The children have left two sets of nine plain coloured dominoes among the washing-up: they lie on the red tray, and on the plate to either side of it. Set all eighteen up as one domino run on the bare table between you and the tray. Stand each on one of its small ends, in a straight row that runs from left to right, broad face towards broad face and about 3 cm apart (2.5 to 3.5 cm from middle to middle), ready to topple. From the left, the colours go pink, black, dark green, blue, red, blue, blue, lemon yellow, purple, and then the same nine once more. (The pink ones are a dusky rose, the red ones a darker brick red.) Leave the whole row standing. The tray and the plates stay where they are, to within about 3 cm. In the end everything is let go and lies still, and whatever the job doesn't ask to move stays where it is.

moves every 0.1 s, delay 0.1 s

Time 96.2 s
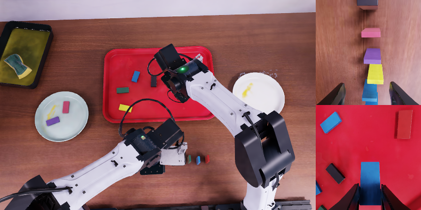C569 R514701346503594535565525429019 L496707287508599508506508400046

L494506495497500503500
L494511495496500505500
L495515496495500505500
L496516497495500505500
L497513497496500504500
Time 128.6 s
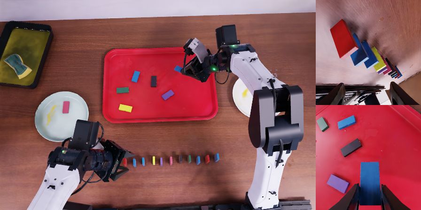C569 R521705360431570518553532579019 L478704283563577507544456578046

R525477473482523503500 L507495509519522508500
R525480472482523502500 L507495510520523508500
R525482472482523502500 L507495510520523508500
R525484472482523502500 L507495511520523508500
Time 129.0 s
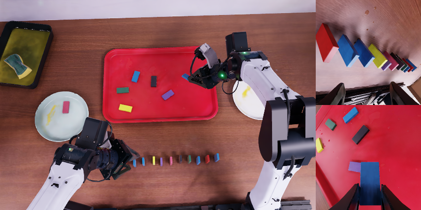C569 R527701350432572517565548559019 L480704283560580504563449559046

R526485472482523501500 L506495510520523507500
R526487472482523501500 L507495510520524507500
R525488472483523501500 L507495510520524507500
R524489471483524501500 L507495511520524507500
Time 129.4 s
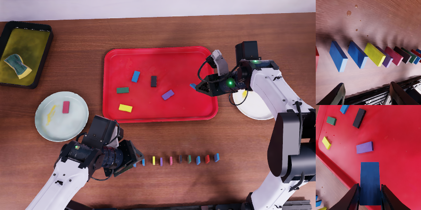C569 R532700340434573515573559534019 L483704284557582502577446535046

R524490471483524501500 L506495511520524507500
R524492471483524501500 L507495511520524506500
R524493471483524501500 L507495511520525506500
R523495471483524501500 L507495510520525506500
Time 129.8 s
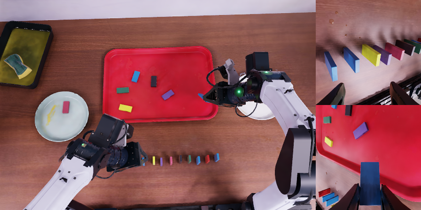C569 R538699331435574515576565506019 L485704285553585501584447508046

R522496471483525501500 L507495510520525506500
R522497471484525501500 L507495510520525506500
R522498470484525501500 L507495511519525505500
R522499470484525501500 L507495511519525505500
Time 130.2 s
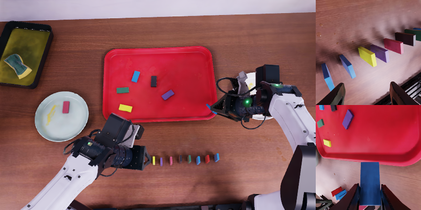C569 R543699321436575516572566478019 L487704285550587501585451480046

R521500471484525501500 L507495511519525505500
R520501471484525501500 L508495510519525505500
R519503471484525501500 L508495510519525505500
R518504471484525501500 L507495510519526505500
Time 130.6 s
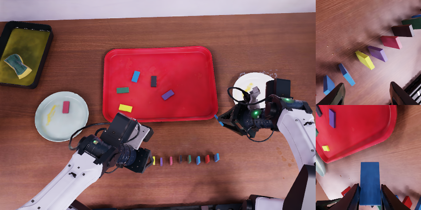C569 R548700313437576518561562452019 L489705285547588501579459454046

R517505471484525501500 L507495510519526505500
R517506472484525501500 L507495511519526505500
R516508473484525501500 L508495511519526504500
R515510473484524502500 L508495511519526504500
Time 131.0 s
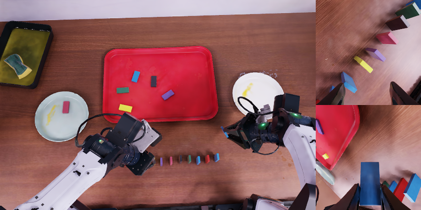C569 R551702304439576520545555429019 L491705286543590502566470431046

R513512473483524502500 L508496510519526504500
R511513474482523502500 L508496510519526505500
R508514477480521503500 L507496509518526505500
R507515479479519503500 L507495510518526504500
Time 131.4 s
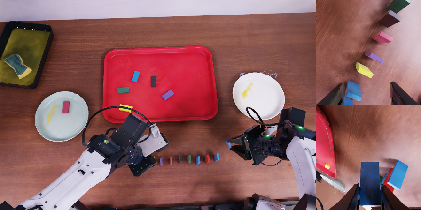C569 R554706297439577519526542413019 L493706286541591503547482413046

R506511485485514502500 L506495510515519503500
R505513487483511502500 L506495510514518503500
R504514488482510502500 L507495509514518503500
R503513489483509502500 L506495509513516502500
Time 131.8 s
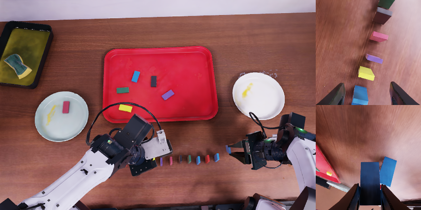C569 R554710293436576512513526404019 L494706287539592505528494404046

R504510492485508501500 L506495509512515502500
R504509493486506501500 L505495509511514502500
R504509494486506501500 L506496508511514502500
R505507497489504500500 L507497509510512502500
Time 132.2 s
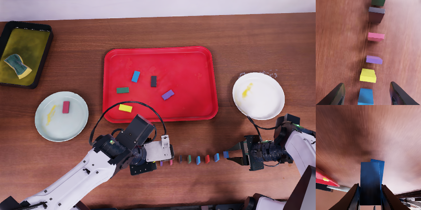C569 R553713290433574504508513401019 L494707287538592506517500401046

R505506500491503499500 L507499508509511501500
R506503503494502498500 L506499508507508501500
R507501504496502497500 L505498507506505501500
R507499504499502496500 L504497506505503501500
